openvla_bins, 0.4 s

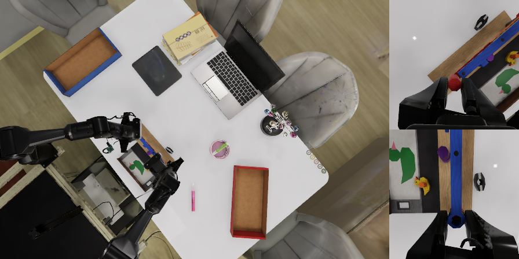R -119 166 981, -14 -8 99, 74 -67 5, 23. L -254 20 975, 32 12 94, -3 99 -12, 18. Camera 1063, 0 -9 -100

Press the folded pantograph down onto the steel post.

129 129 128 128 127 128 45 128 129 128 128 128 128 0
